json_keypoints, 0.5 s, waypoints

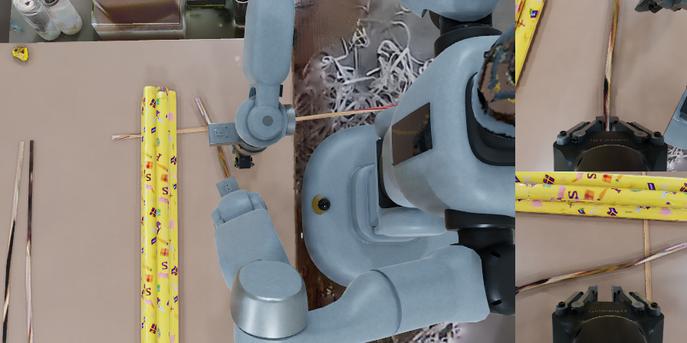R 383 -47 76, 21 2 -98, 8 -100 -1, 21. L 359 115 39, 0 0 -100, -92 -39 0, 6. Camera 333 203 1361, 0 -17 -99, -100 1 0
{"right": {"points": [358.7, -49.9, 193.9, 381.7, -27.0, 76.6, 385.0, -67.5, 76.4]}, "left": {"points": [359.9, 114.7, 158.8, 347.3, 109.4, 38.9, 371.6, 119.8, 38.8]}}

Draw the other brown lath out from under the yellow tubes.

{"right": {"points": [327.0, -87.2, 192.0, 349.3, -64.8, 74.6, 352.6, -104.2, 74.4]}, "left": {"points": [406.5, 76.2, 157.8, 396.0, 73.6, 37.8, 415.9, 79.7, 37.8]}}
